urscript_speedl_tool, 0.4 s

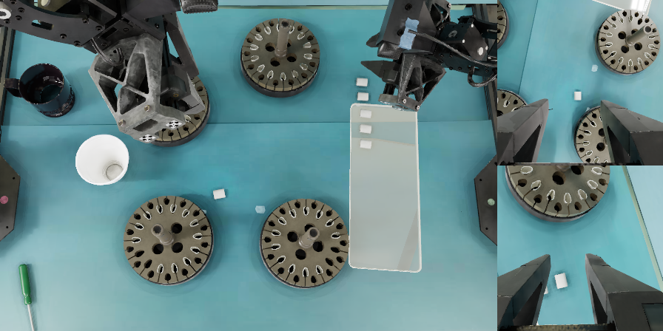R 188 646 358, -52 75 41, 29 -30 91, 25. L -50 458 216, 54 84 2, 20 -11 -97, 37. Camera 797, 1 96 28, 100 -1 0

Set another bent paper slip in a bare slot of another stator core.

speedl(in_tool([-0.034, 0.001, 0.029, 0.09, -0.33, -0.06]), a=5) # right
rq_move(154) # right
speedl(in_tool([-0.082, 0.076, 0.001, -0.04, -0.15, -0.02]), a=5) # left
rq_move(103) # left
